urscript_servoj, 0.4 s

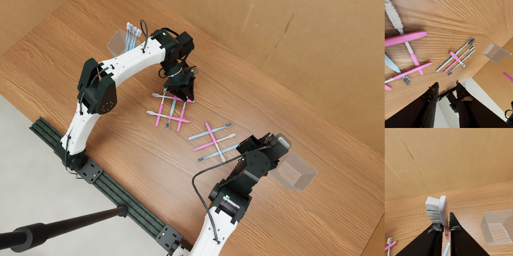R joints 6 76 54 -1 6 12, 427 -231 272, 92 -2 -38, -9 -98 -16, 5. L joints -9 138 122 -79 44 -27, 428 64 115, -17 -67 -72, 40 -72 57, 30. Camera 170 -147 946, 21 15 -97, 62 -79 1
servoj([0.0969, 1.3309, 0.9382, -0.0100, 0.0999, 0.2110]) # right
rq_move(243) # right
servoj([-0.1504, 2.4168, 2.1321, -1.3768, 0.7629, -0.4734]) # left
rq_move(177) # left

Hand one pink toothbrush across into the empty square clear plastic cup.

servoj([-0.0776, 1.4519, 1.1602, -0.2288, -0.0748, 0.0736]) # right
rq_move(255) # right
servoj([-0.1770, 2.3143, 2.0440, -1.3394, 0.6438, -0.3331]) # left
